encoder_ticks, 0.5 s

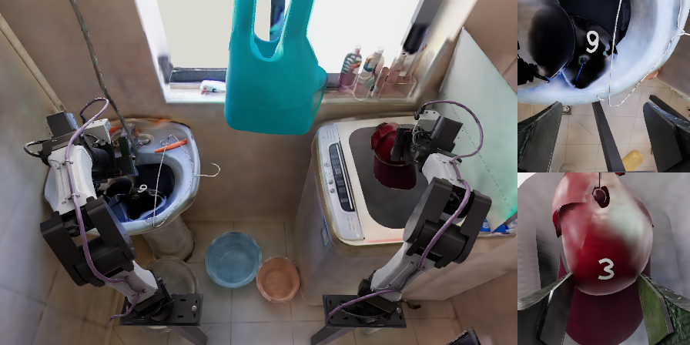R joints -26 99 70 -8 -17 -14, 442 -443 923, 81 -8 -59, -8 -100 2, 66. L joints 31 89 78 -51 19 14, 320 410 951, 54 -5 -84, 16 -97 16, 87. Camera -160 24 1664, 57 -1 -82, 1 -100 1
1749,3177,2842,1953,1854,1892,66,2405,3063,2931,1468,2260,2212,87

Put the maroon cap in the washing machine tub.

1748,3251,2762,2061,1879,1900,25,2436,3163,3032,1435,2156,2132,87
